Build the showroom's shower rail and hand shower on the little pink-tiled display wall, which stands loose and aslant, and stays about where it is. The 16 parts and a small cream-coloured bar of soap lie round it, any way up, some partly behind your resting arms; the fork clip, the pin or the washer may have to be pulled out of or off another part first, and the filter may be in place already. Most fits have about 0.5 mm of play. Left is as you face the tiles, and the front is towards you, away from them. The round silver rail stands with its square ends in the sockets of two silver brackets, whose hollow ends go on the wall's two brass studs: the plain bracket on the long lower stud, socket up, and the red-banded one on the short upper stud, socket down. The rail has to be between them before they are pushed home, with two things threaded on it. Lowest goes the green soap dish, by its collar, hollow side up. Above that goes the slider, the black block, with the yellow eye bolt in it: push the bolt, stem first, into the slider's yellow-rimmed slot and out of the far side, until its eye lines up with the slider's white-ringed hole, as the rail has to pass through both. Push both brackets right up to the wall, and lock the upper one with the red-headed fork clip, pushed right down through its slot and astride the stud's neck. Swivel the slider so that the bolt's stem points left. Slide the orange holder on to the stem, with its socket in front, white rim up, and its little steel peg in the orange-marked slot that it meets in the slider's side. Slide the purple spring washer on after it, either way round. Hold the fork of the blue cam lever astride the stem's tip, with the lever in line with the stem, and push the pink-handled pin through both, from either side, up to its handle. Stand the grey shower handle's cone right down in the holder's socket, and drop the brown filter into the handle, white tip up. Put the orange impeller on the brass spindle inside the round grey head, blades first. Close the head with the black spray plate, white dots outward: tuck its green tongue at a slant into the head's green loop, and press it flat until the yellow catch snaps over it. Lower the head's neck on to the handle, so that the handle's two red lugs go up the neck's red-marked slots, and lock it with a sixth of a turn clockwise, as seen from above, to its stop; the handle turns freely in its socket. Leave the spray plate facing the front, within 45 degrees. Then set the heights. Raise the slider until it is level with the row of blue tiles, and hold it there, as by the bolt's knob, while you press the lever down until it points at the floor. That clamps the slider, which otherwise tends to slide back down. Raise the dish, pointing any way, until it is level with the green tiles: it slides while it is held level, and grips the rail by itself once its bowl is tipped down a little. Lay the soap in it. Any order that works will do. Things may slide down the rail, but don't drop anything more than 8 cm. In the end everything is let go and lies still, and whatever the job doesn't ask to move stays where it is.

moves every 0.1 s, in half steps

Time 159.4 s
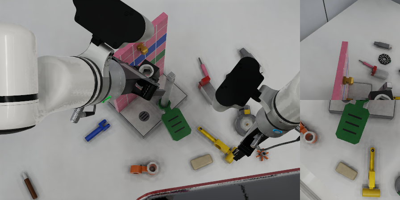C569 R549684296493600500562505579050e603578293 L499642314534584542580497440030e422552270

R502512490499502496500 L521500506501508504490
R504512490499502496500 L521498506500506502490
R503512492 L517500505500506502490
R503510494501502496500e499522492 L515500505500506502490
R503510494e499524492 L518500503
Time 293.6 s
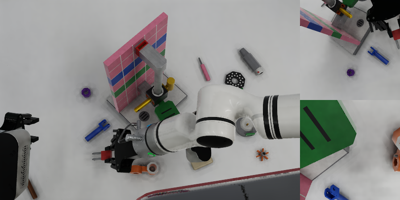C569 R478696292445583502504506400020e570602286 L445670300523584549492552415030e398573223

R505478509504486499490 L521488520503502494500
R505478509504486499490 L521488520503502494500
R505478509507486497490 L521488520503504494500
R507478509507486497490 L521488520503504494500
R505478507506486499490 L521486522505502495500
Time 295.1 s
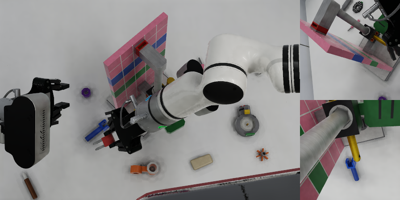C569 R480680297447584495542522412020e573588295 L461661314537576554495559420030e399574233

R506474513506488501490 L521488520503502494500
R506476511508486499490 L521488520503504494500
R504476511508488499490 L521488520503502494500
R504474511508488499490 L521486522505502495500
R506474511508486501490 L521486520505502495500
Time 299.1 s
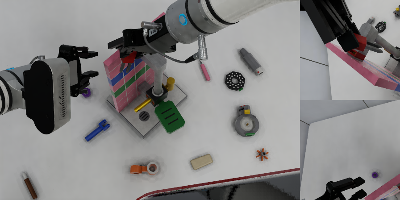C569 R492634322447584516584549521020e588559300 L474653326549567556498565424030e403573244

R509480518523486496490
R511480520527482494490
R508484513521486497490
R508486513521486495490
R510486516528484492490
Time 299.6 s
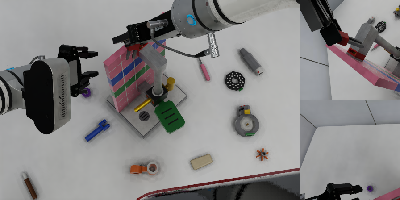C569 R494630326448581526582539542020e589556300 L474653326549567556498565424030e403573244

R506488513521488495490
R504492511521488495490
R510492516530484493490
R508494515534482490490
R508494515535482488490
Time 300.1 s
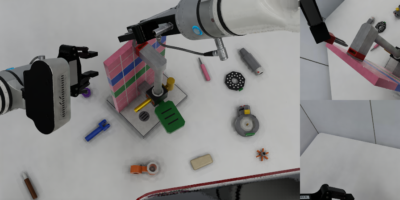C569 R495628330449577539577521560020e590554299 L474653326549567556498565424030e403573244

R506502511533482487490
R505506509533484487490
R502506502520490491490
R500506498509496495490
R500508500507498497490
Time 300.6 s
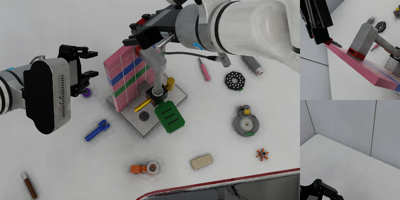C569 R496629332451572549572503569020e588556300 L474653326549567556498565424030e403573244

R500512498505496497490
R502512498
R502510500504498499490
R502506500
R501506496
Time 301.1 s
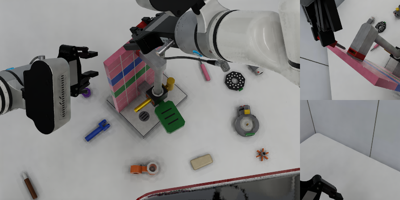C569 R496631332451571550571499570019e587558300 L474653326549567556498565424030e403573244

R502506500
R502508498
R502508500
R500506500
R500506500
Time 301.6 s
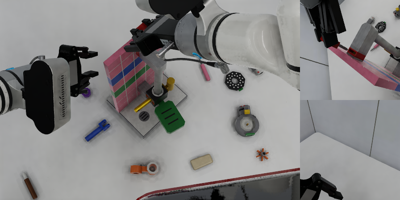C569 R496632332451571550571499570019e587559300 L474653326549567556498565424030e403573244

R500506500
R502508500
R502508500
R502506500
R502506500
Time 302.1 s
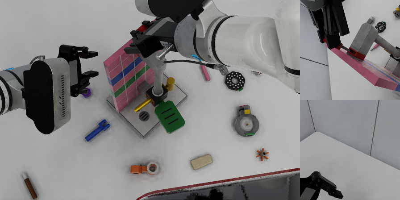C569 R496634332451571550571499570019e587560300 L474653326549567556498565424030e403573244

R502506500
R500506500
R500504500
hold
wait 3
R502504500
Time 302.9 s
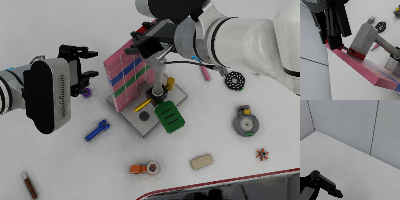C569 R496635332451571550571499570019e587561300 L474653326549567556498565424030e403573244

R500506500498502502490
R500504500
R500502500
R500502500
R500504500
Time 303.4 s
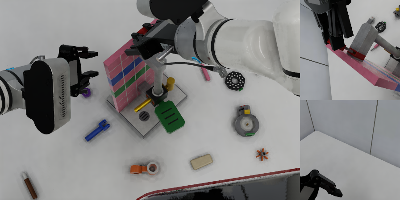C569 R496636332451571550572500570019e587561300 L474653326549567556498565424030e403573244

R500504500
R500504500
R500504502
hold
R500504500
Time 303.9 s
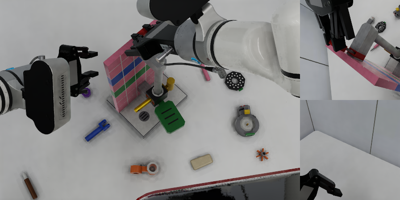C569 R496636332451571550572500570019e587562300 L474653326549567556498565424030e403573244

hold
R500504500
hold
R502504500
hold
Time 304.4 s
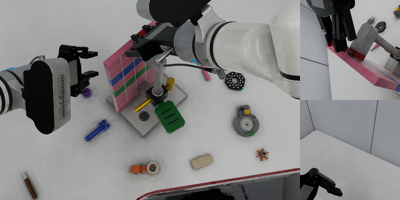C569 R496637332451571550572500570019e587563300 L474653326549567556498565424030e403573244

R500504500
R500504500
R500504500
R500504500
R500504500
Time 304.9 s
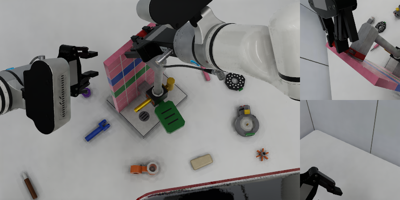C569 R496638332451571550572500570019e587564300 L474653326549567556498565424030e403573244

R500506500
R500506500
R500506500
R500506500
R500504500
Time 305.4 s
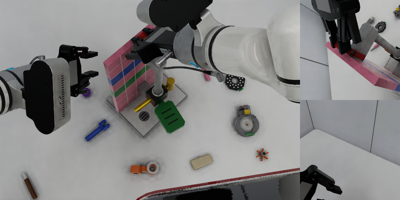C569 R496639332451571550572500570019e587565300 L474653326549567556498565424030e403573244

R500504500
R500506500
R500504500
R500504500
R500506500
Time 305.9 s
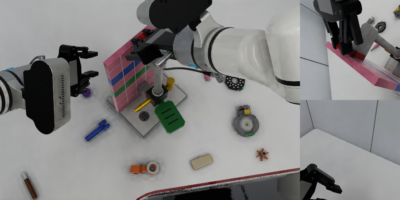C569 R496640332451571550572500570019e587565300 L474653326549567556498565424030e403573244

R500506500
R500504500
R500504500
R500504500
R500506500
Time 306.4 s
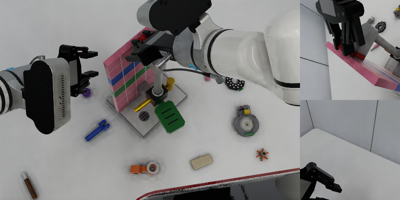C569 R496641332451571550572500570019e587566300 L474653326549567556498565424030e403573244

R500508500
R502508498
R502506498498500498490
R502504498
R500500500500500500490
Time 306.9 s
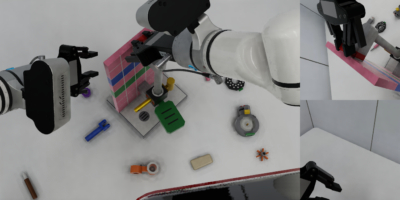C569 R496642332451572550572500570019e586567300 L474653326549567556498565424030e403573244

hold
hold
hold
hold
R500500500500500500514
R500500500500500500512
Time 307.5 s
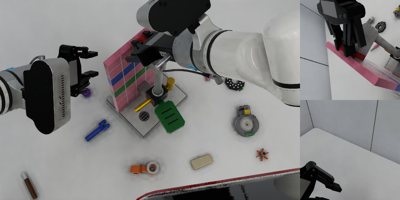C569 R496642332451571550572500570025e587567300 L474653326549567556498565424030e403573244

R500500500500500500509
hold
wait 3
R510486489
R520472479
R523468482498502500500
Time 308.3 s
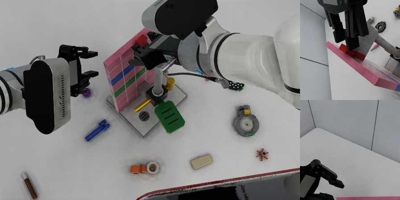C569 R498639329451572549572501570030e588565300 L474653326549567556498565424030e403573244

R525472486
R525482486492508501500
R525494486486514502500
R526498488486516502500
R517498493492510501500
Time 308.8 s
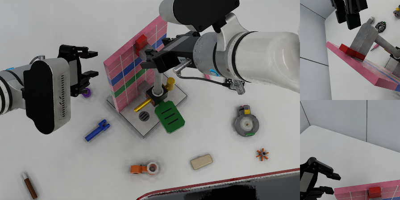C569 R504637325454576546577508563030e592561299 L474653326549567556498565424030e403573244

R517500493492510501500
R522504488488512502500
R527506486486514502500
R524506490488514500500
R522508490488512500500
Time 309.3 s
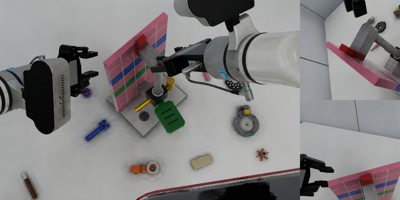C569 R509638322458580542584516553030e594560299 L474653326549567556498565424030e403573244

R522510488488512500500
R524512488488514500500
R524512488488514500500
R517508493492508501500
R517508493494508499500
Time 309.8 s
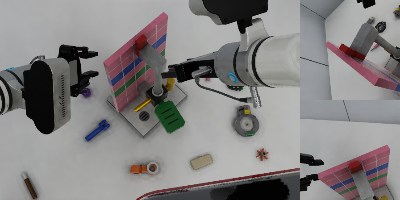C569 R514641319462584538588521542030e596561298 L474653326549567556498565424030e403573244

R520512491492512501500
R522516488490512500500
R522516488490512500500
R520512491492512499500
R522514491492510499500
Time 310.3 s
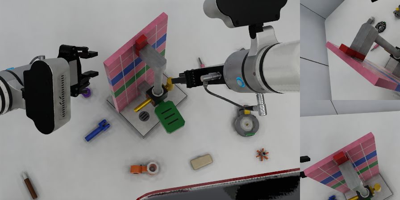C569 R519645316466587535592524530030e598562297 L474653326549567556498565424030e403573244

R520516489492510499500
R522518490490512500500
R522518490490512498500
R522518490490514498500e507500497
R515510494494508499500
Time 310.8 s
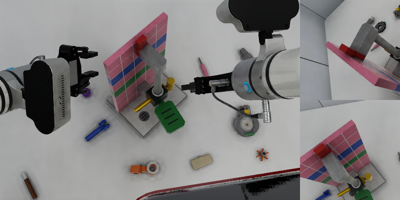C569 R524650313470590531595525519030e600564297 L474653326549567556498565424030e403573244

R515512494496506499500
R519516495494510499500
R522520490492512499500
R520520489492512499500
R522520490492510499500
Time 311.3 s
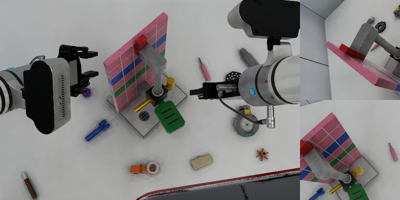C569 R528654311473592528596526509030e602565296 L474653326549567556498565424030e403573244

R517516493494508499500
R517516493494510499500
R519518493492512497500
R522522491492512497500
R520522491492510499500
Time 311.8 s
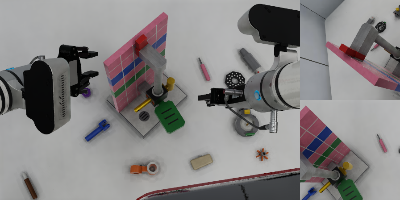C569 R532658308476594525597525498030e603568295 L474653326549567556498565424030e403573244

R522522490492510499500
R518518491494510499500
R518518491494510497500
R520520491494512497500
R522520491492512497500
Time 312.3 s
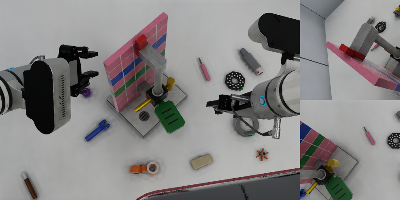C569 R537663306480596521596523487030e605570294 L474653326549567556498565424030e403573244

R522522491492510497500
R520522491494512499500
R518520489494512499500
R518518491494510497500
R518520491494510497500
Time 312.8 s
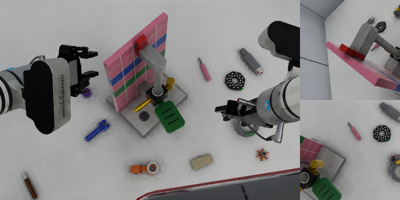C569 R542668304483597518595521477030e606573292 L474653326549567556498565424030e403573244

R520522489492512497500
R522522490492512497500
R520520489494512497500
R518520489494510497500
R518520491494510497500
